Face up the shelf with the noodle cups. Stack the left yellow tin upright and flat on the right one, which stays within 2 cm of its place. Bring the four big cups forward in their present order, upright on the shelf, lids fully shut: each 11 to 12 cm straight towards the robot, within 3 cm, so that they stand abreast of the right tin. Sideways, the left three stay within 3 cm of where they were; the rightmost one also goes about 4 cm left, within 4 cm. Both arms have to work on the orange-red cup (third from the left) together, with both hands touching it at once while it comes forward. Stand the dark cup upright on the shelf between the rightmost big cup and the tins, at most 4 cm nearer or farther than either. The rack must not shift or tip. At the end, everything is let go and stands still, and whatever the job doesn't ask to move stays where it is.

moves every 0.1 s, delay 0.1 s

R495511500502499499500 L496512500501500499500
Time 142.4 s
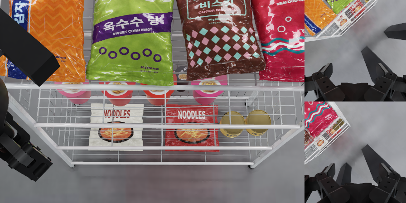C571 R583622280500600498575499433085 L459620280501600501574500433085

R491523501503498498500 L492524499503500498500
R483544501506497497500 L485546498505500495500
R478556501507496496500 L480559496507500494500
R472569500509495495500 L475573496507500493500
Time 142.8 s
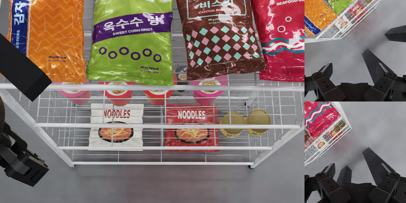C571 R579631281502600503576500435085 L456630280505600505574500433085

R471572501509494494500 L474576495508500493500
R470576501510494494500 L474579495508500492500
R470576501510494494500 L474579494508500492500
R469577500510494494500 L474580494508501492500
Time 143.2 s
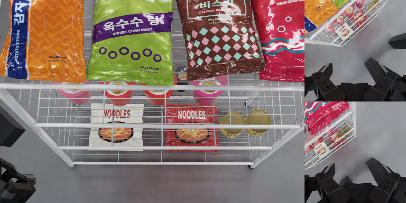C571 R569657282509598516581502441085 L447656279514598516574500433085

R470576499509494494500 L473580494507501492500
R470576499509494494500 L473580493507501492500
R470576499509495494500 L474580493507500492500
R470577499510495494500 L474580492508500492500
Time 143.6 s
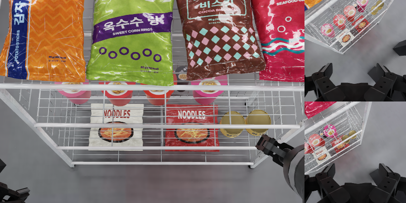C571 R558683283515594530585503448085 L438684279524593526573500432085

R470577498509495494500 L475580492508500492500
R471577499509495493500 L474579492507501492500
R471576500509495493500 L475579493507501492500
R474576502510496493500 L475578494508501492500
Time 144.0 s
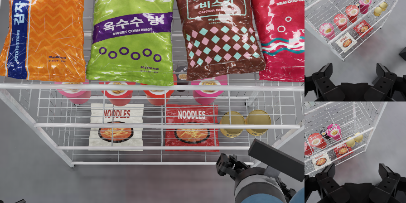C571 R547711284520588542588503453085 L428712277533587536573500431085

R475575503510497493500 L476578494508501491500
R477575506510500493500 L480578497508500491500
R479574508509501493500 L483578500509499491500
R483574511509503493500 L494576506510497492500
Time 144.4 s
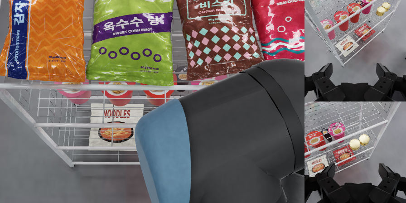C571 R538737287526580554590501456085 L420740277543579544572500431085

R485574513509504493500 L500574511511496491500
R489573518510508492500 L513569518510493491500
R493572521510511492500 L518565521511492491500
R498570525510514492500 L528558525510491492500
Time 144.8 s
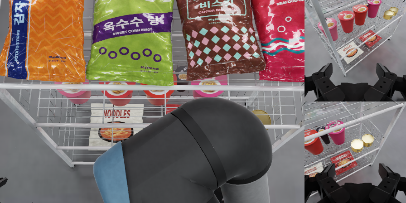C571 R533763293536570561586499450085 L420766282547567557576502435085

R501569527509516493500 L532554528510491492500
R506565530509516494500 L538547530509490492500
R508561532508516494500 L539543531510490493500
R515550533506513495500 L540540531510490493500
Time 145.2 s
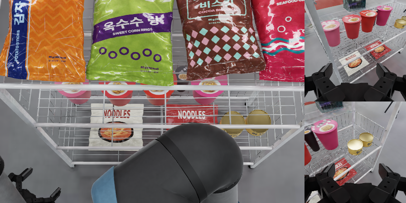C571 R533787304554559560575500434085 L431784293545554571584503445085

R519542534505512495500 L540541532509490493500
R525532534503509496500 L539540530508490493500
R526527534502508497500 L538538530508490493500
R523520527501506498500 L530530522507492495500
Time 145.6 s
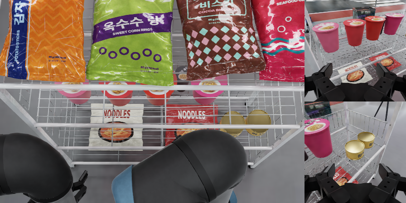C571 R539802317565552556565501424085 L445798306539541583590502457085

R518516521501505498500 L523523516505494496500
R510509509500503498500 L511512506502497499500
R506505503 L505506502
R502502497 L500501498
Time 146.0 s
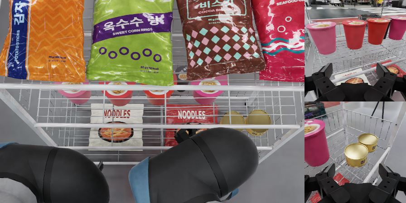C571 R545806325569550553561501421085 L453805311535534588593500463085

R501501498 L500501498
R501501498 L500501498
R501501498 L500501498
R501501498 L500501498
R501501498 L500501498
R501501498
hold
R507506504
R513510510
R522518518500499500500
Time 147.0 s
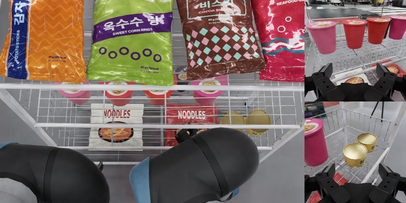C571 R547808326569550552561500420085 L453805311534534587593500463085

R525521522
R528523523
R527521522500499500500
R524518518
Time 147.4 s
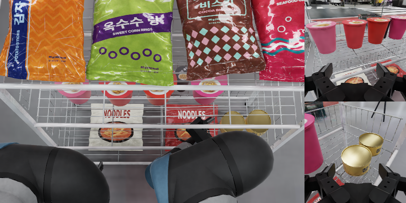C571 R555814333569550553561500421085 L453805311534534587593500463085

R520515515
R515511511
R512509509
R507505505
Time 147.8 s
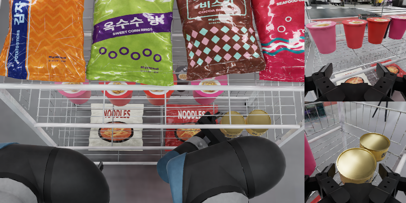C571 R562819338568550554562500421085 L453805311534534587593500463085

R503503502
R500500501500500501487
R500500501500500501487
R500500501500500500477
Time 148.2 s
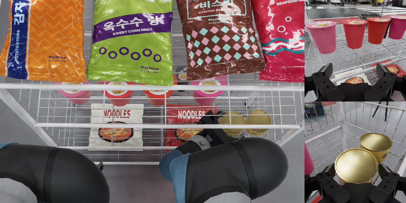C571 R563820339568550554562500421078 L453805311534534587593500463085

R500500501500500500488
R500492501500500500488
R499484500500500500488
R498474501
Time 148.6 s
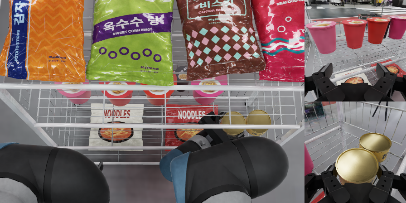C571 R563819338568550553562500421071 L453806311534534587593500463085

R497470502
R497472503
R498477503
R498487503
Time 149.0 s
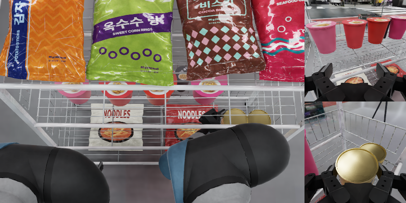C571 R563810338568550553562499421071 L453806311534534587593500463085

R499492503
R499497503
R499497502
R499497502
R499498502
R499498503
R499498503
